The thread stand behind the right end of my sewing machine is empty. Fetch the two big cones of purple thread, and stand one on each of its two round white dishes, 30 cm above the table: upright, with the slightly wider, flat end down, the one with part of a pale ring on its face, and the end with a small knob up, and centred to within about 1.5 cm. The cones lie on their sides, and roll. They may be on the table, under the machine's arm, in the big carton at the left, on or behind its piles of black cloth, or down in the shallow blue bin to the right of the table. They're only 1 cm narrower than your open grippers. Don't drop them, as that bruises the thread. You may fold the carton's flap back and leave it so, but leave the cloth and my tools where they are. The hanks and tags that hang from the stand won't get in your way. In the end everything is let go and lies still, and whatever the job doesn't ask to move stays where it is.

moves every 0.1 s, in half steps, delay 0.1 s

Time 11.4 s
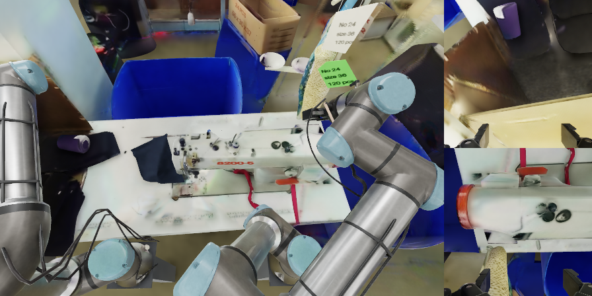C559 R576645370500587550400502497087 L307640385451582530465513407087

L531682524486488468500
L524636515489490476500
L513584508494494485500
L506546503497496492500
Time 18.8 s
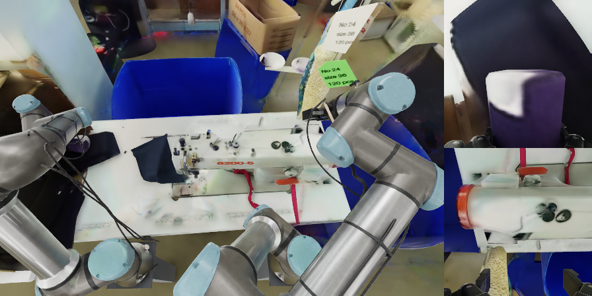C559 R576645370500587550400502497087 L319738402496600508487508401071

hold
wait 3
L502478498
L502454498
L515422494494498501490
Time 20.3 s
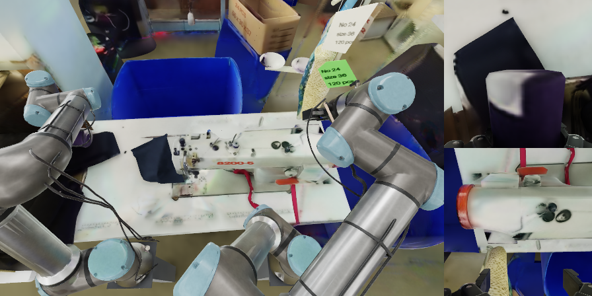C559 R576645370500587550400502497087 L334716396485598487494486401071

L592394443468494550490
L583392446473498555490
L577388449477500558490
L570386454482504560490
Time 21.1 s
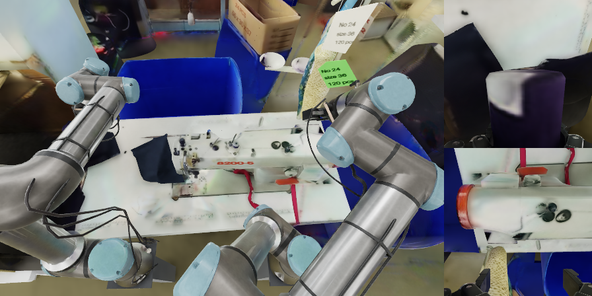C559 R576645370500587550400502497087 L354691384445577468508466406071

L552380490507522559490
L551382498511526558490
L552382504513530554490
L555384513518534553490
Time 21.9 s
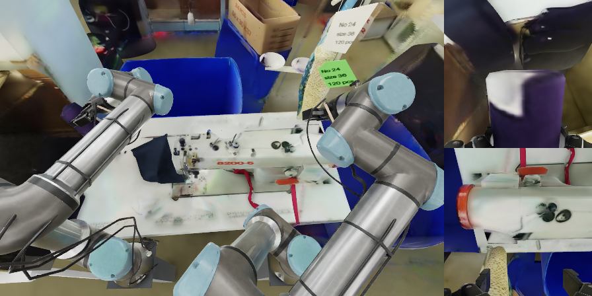C559 R576645370500587550400502497087 L367664384411545490499478403071

L574398535526546537490
L574406535526546531490
L576412536527546527490
L571426533523540523490
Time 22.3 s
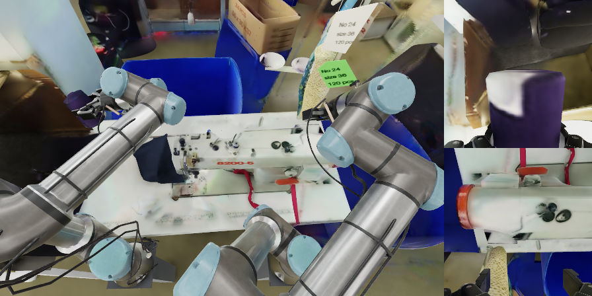C559 R576645370500587550400502497087 L375652388405530511485486402071

L565436528520536519490
L546454520515526512490
L531470512509518507490
L517482506506510503490
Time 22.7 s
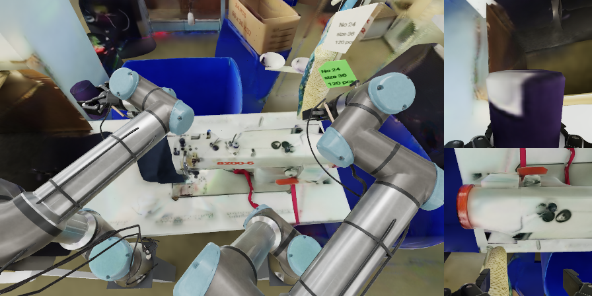C559 R576645370500587550400502497087 L383644392406521527471493405071

L508490503504506502490
L504494500
hold
hold
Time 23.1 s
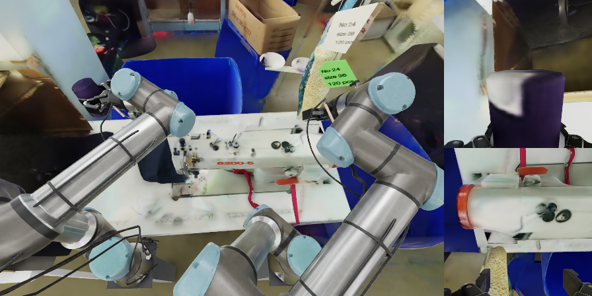C559 R576645370500587550400502497087 L384643393407519530468494405071

L503496504
L511488522502506502490
L526478550503512504490
L548462585509520509490
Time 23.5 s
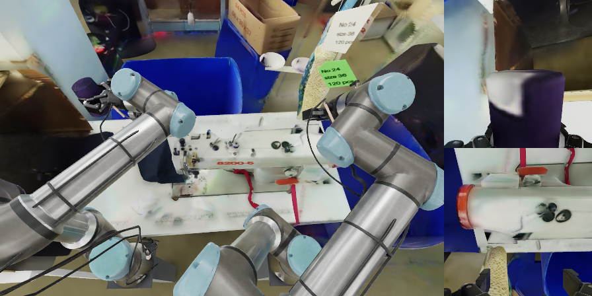C559 R576645370500587550400502497087 L385642393407518532467495406071

L572448620512530514490
L598436653516540516490
L629426683518550518490
L660422707520558521490
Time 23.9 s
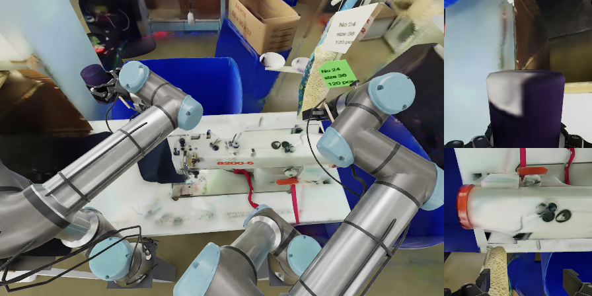C559 R576645370500587550400502497087 L392636406410512543456497410071

L633438666516546516490
L658440677516552516490
L686444688518560516490
L655458652514548514490
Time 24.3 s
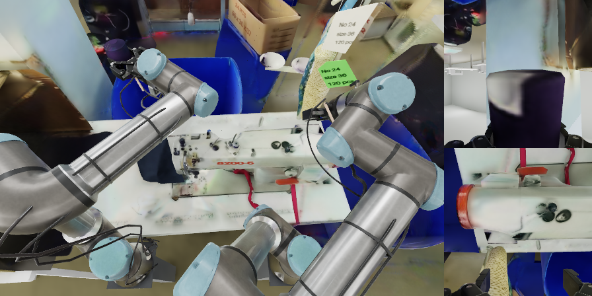C559 R576645370500587550400502497087 L410628428422501562438499422071

L691460669514558514490
L726468679514566514490
L686476642511554509490
L725484653511564509490
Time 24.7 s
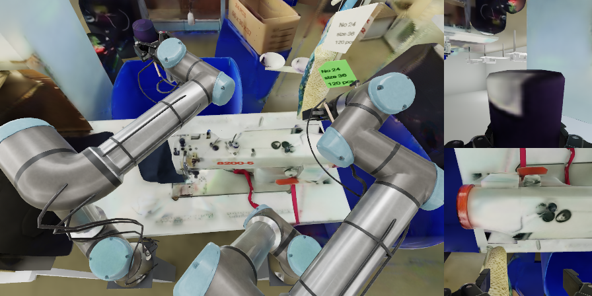C559 R576645370500587550400502497087 L432622448439492579421500439071

L757496653511572509490
L711502621507558507490
L747514623507568507490
L772528616505574505490
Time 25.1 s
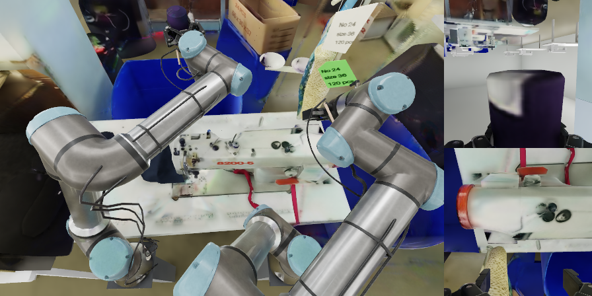C559 R576645370500587550400502497087 L459621466463487592407499462071

L719526589503560504490
L748540583501566504490
L763554571500572502490
L711548552500556502490
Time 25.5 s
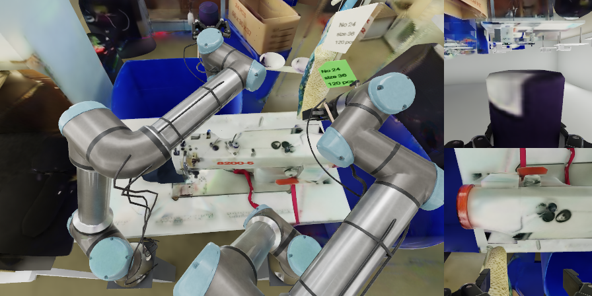C559 R576645370500587550400502497087 L489624478490485598401497489071

L729560542498562502490
L734572529496566501490
L748584516492570501490
L694570508494556501490
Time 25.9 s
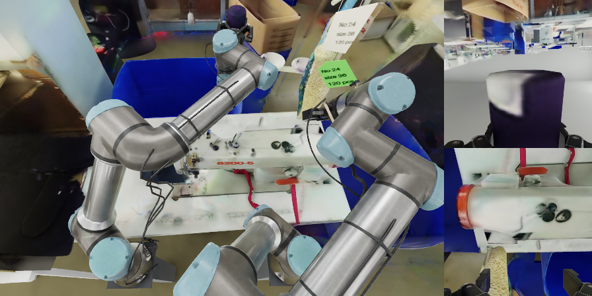C559 R576645370500587550400502497087 L517630483517486598401497516071

L688574497492554499490
L675576487492552499490
L667578482490550499490
L652574478490546499490
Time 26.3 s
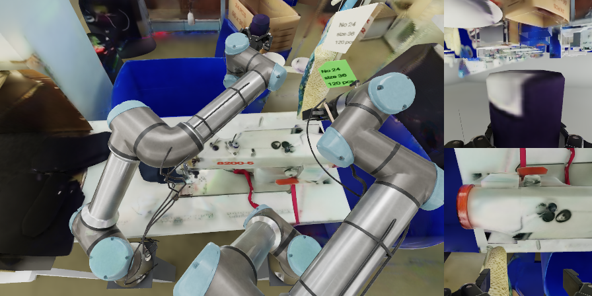C559 R576645370500587550400502497087 L541639483540489591408498540071

L626566477492540501490
L591550481494530501490
L558534489496518501490
L533520496498510500490
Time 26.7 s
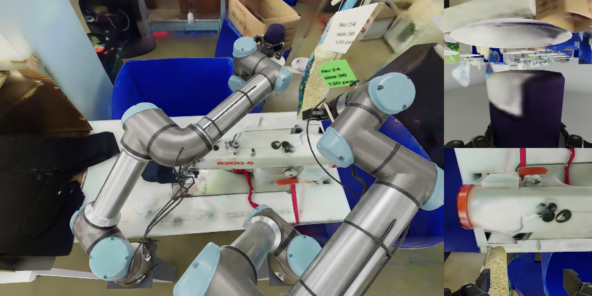C559 R576645370500587550400502497087 L557647480555492583417500555071

L516512500
L506506503
L502504502
L500504504
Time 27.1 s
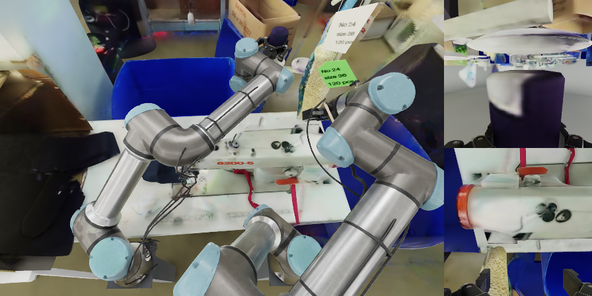C559 R576645370500587550400502497087 L560648479558493581419500558071

L500502504
L500502504
hold
hold
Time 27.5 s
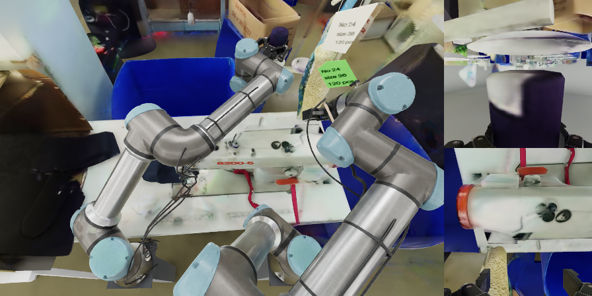C559 R576645370500587550400502497087 L560649480558493581419500558071

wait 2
L494504497
L489510493
L489516491
L487516490
L491512491
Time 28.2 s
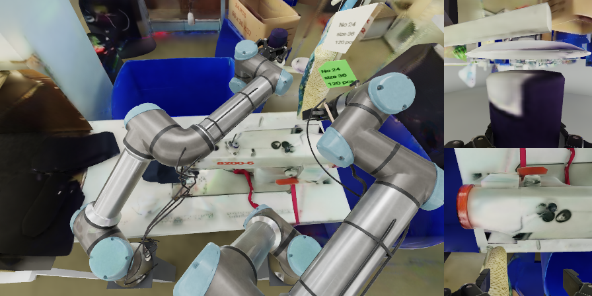C559 R576645370500587550400502497087 L560650479558493581418500558071

L493514493
L497514496
L497512496
L498512498
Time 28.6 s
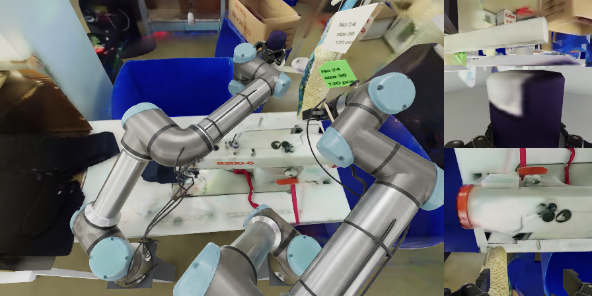C559 R576645370500587550400502497087 L559653479558493581418500558071

L498512498
L498512498
L498512498
L498508498
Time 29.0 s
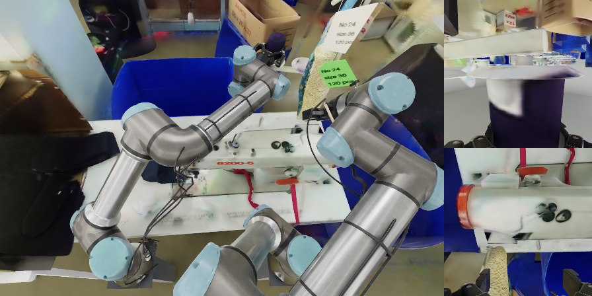C559 R576645370500587550400502497087 L559655479558493581418500558071

L498506498
L498506498
L500508498
L500508498
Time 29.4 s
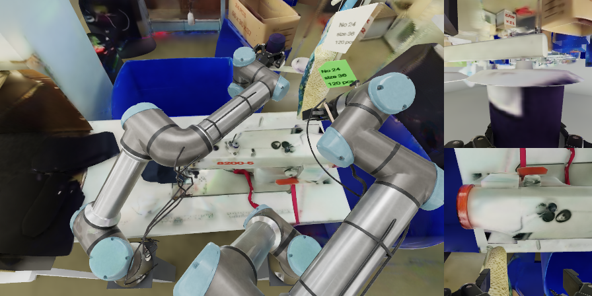C559 R576645370500587550400502497087 L559656479558492581418500558071

L500510498
L500512498
L498514498
L499516496
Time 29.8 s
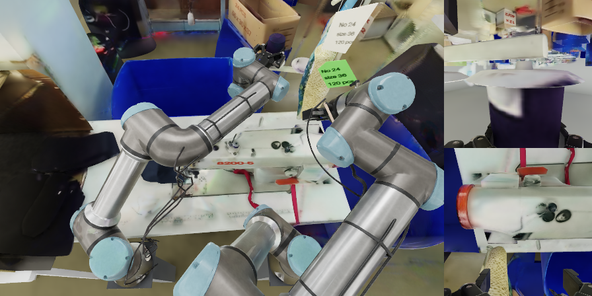C559 R576645370500587550400502497087 L559656479558491581418500558071

L500500500500500500490
hold
hold
hold
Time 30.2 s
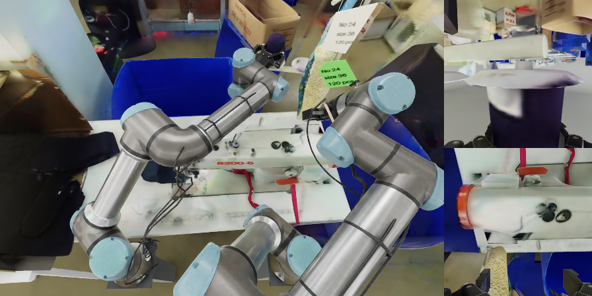C559 R576645370500587550400502497087 L559656479558491581418500558071

hold
hold
hold
L500502500500500500517
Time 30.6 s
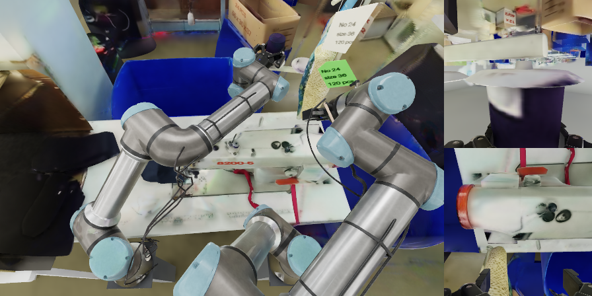C559 R576645370500587550400502497087 L559656479557491581418500558071

L500500500500500500517
L500500500500500500517
L500500500500500500517
L492486487500500500512
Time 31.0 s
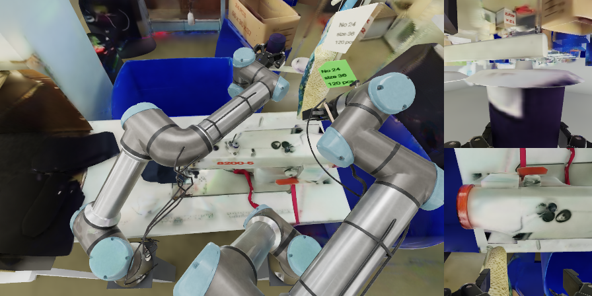C559 R576645370500587550400502497087 L559656479557491581418500558081

L481474473
L467454454
L459432439
L451416423
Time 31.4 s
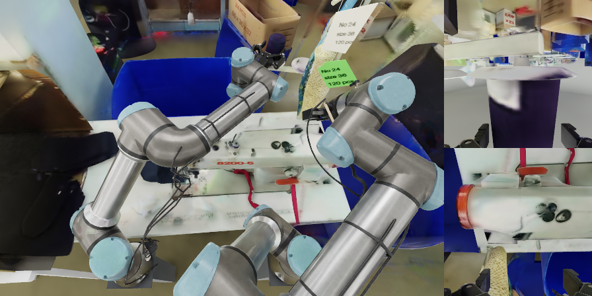C559 R576645370500587550400502497087 L557654477557492582418500558087

L442406414
L440404412
L440404412
L446414419
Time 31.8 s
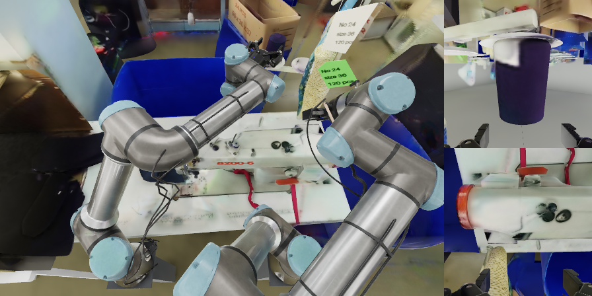C559 R576645370500587550400502497087 L550644468557492581418500558087

L453424428
L466444445
L478462463
L489476478
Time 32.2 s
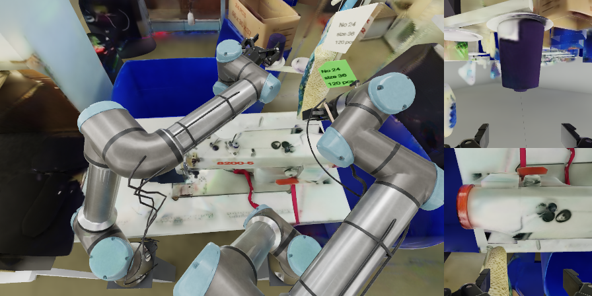C559 R576645370500587550400502497087 L544635459557491581418500558087

L494486487
L497490492
L499494496
L500496498
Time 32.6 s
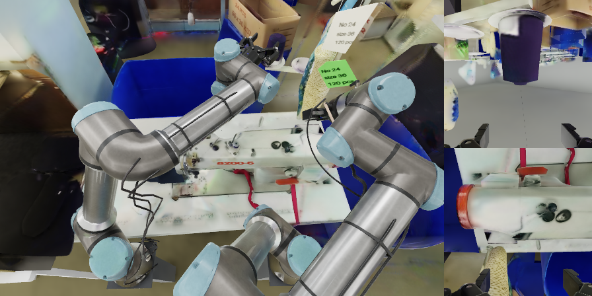C559 R576645370500587550400502497087 L543633457557491581418500558087

hold
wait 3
R509504505
R534514516496506503500
R574530535493514505500
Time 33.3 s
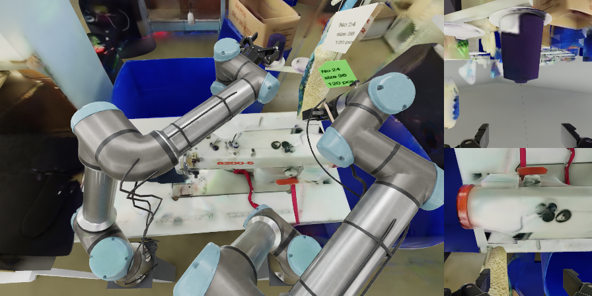C559 R576645370500587550400502497087 L543632457557491581418500558087

R624554556487522508500 L502504500
R676580572482530512500 L500504500
R724614580478538515500
R686598563482532514500
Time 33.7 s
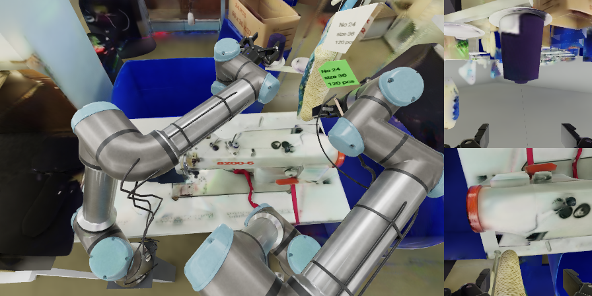C559 R589650376501589546400499505087 L543633457557491581418500558087

R714628559480538516500
R740660550475542519500
R697636536480534516500
R726674528478540517500
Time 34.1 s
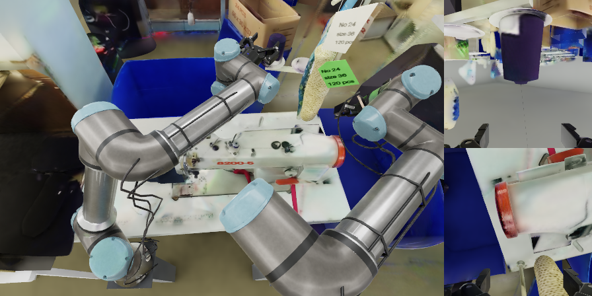C559 R614665384501593537402493521087 L543633457557491581418500558087

R667634517484530512500
R695674504480536516500
R647636498484526512500
R677682486482534516500
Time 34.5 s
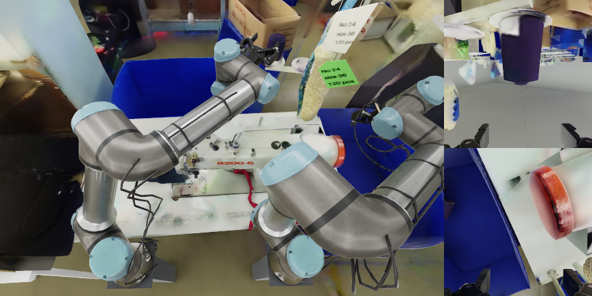C559 R638684386500596530407489535087 L543633457557491581418500558087

R695724468478538517500
R659688469482532514500
R667718452480536518500
R618662462486526512500
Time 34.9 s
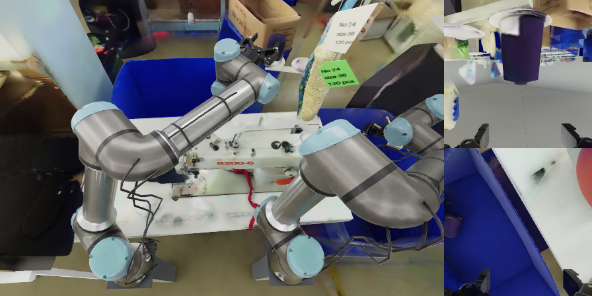C559 R659706384497598522414486549087 L543633457557491581418500558087

R621686448484530514500
R616702438484530514500
R612710429482532514500
R595696431484528514500
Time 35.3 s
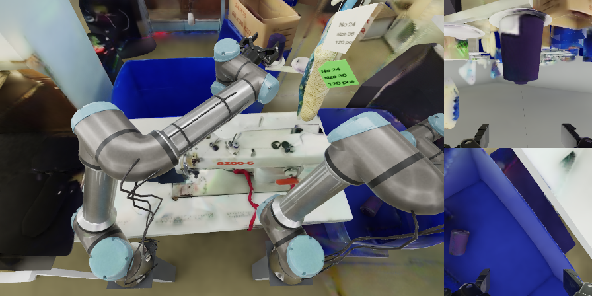C559 R674729378494599516421485560087 L543633457557491581418500558087

R572656442489522511500
R545604459491514507500
R525562475496508503500
R514532488
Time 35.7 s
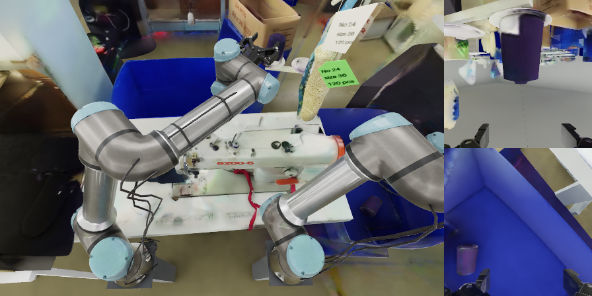C559 R683748371490599511428485568087 L543633457557491581418500558087

R507516495
R504508497
R502504498
hold
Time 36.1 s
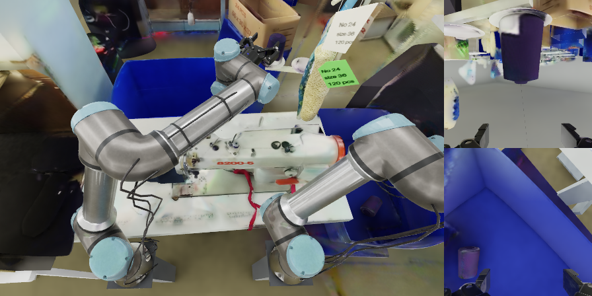C559 R684751370490599511429485569087 L543633457557491581418500558087

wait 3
R508504501
R532520504
R567548508500502502500
R607584511
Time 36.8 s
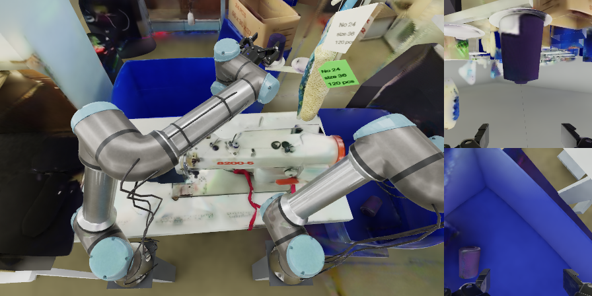C559 R686752370490599511429485569087 L543633457557491581418500558087

R644622512498504502500
R670664509
R687702503498504502500
R647666500
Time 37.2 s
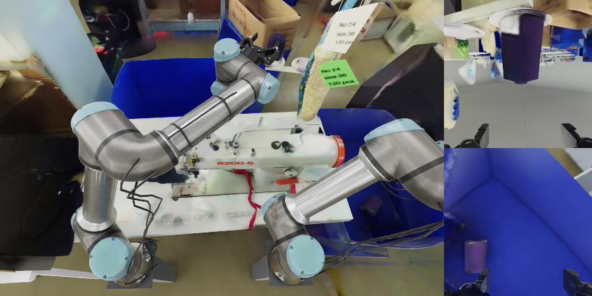C559 R701765372489599510431485570087 L543633457557491581418500558087

R644690492498504500500
R639712483
R607674485
R606698477498504500500
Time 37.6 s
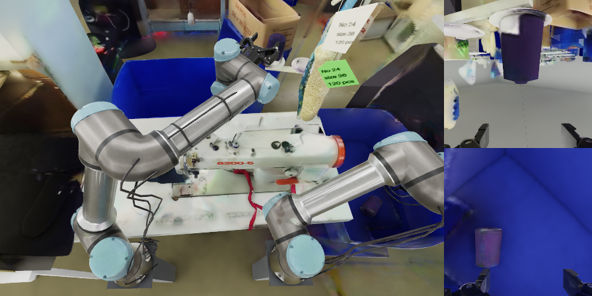C559 R720788371489599510432486572087 L543633457557491581418500558087

R594712469
R587726464498504502500
R575724461
R557700463
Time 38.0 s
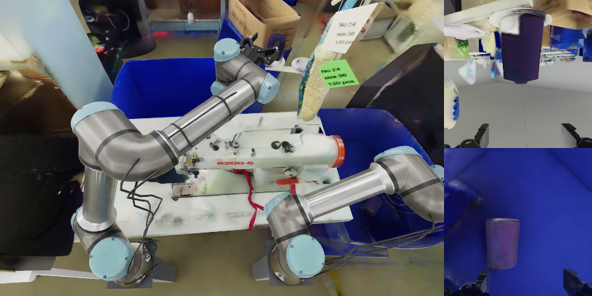C559 R732813368489599509433486573087 L543633457557491581418500558087

R538654468
R521602478
R512560487
R505530493
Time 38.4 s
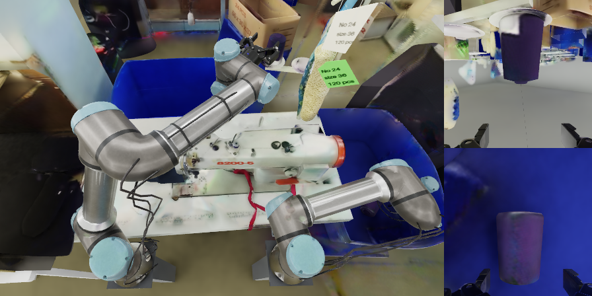C559 R737833364489599509434486573087 L543633457557491581418500558087

R502514496
R500506498
hold
hold
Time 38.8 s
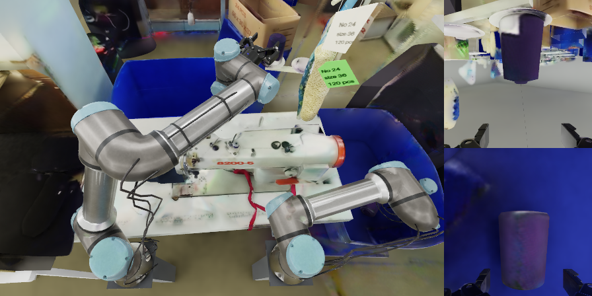C559 R738835363489599509434486573087 L543633457557491581418500558087

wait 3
R496510500500502500500
R492522497
R488534497
R486542496
R486544496
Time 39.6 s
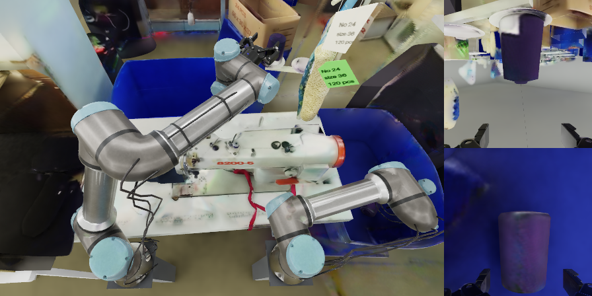C559 R737837363489599509434486574087 L543633457557491581418500558087

R490544499
R492542501
R496540501
R496536503
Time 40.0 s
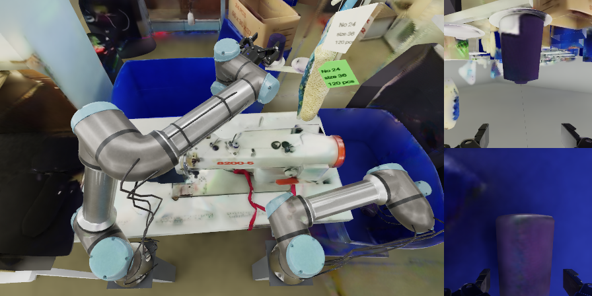C559 R736843363489599509434486574087 L543633457557491581418500558087

R496530503
R496526503
R496524503
R498524504
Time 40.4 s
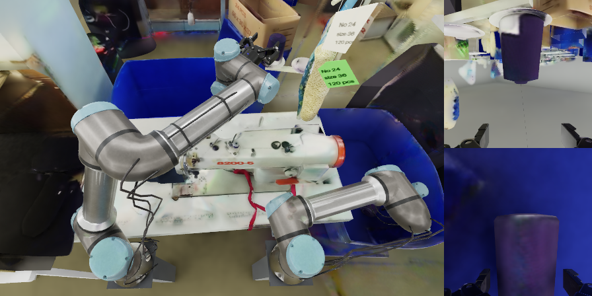C559 R735847363489599509434486574087 L543633457557491581418500558087

R498522504
R498520504
R498518504
R498516504
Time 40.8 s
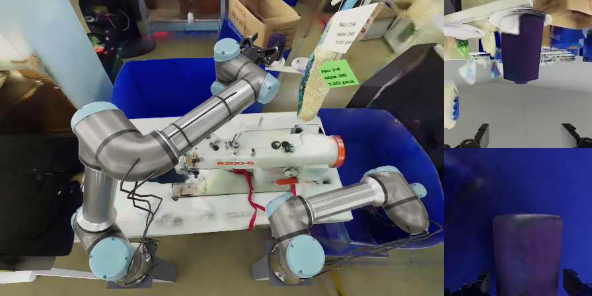C559 R735849363489599509434486574087 L543633457557491581418500558087

R498514504
R498510504
R498510504
R498510504
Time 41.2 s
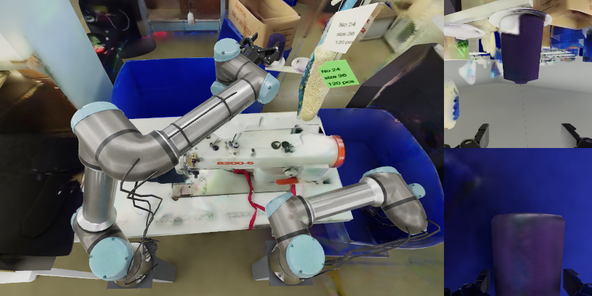C559 R735851363489599509434486574087 L543633457557491581418500558087

R498510504
R498508504
R500508502
R500508502
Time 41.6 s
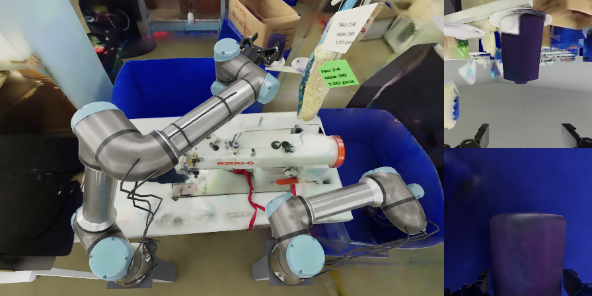C559 R735852363489599509434486574087 L543633457557491581418500558087

R500508502
R498508502
R498508504
R498508504
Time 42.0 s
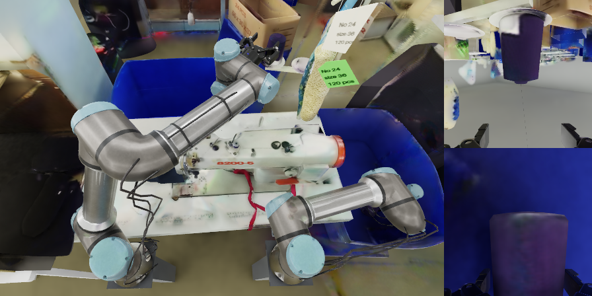C559 R735853363489599509434486574087 L543633457557491581418500558087

R498508504
R498508504
R500506502500502500460
R500504502500502500460
